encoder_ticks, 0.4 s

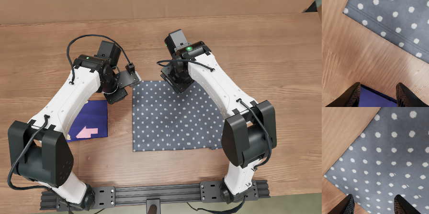R joints 22 115 95 -61 -11 71, 385 -67 107, 12 22 -97, -73 -64 -23, 39. L joints -18 108 84 -60 3 45, 357 127 97, 9 -11 -99, -89 -46 -3, 39. Camera 68 -11 828, 30 -2 -95, -5 -100 0
2293,3354,3127,1349,1918,2853,39,1843,3274,3003,1367,2083,2557,39

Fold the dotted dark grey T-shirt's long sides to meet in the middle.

2123,3459,3164,1381,1801,3091,40,1749,3573,3372,1284,1989,2745,40
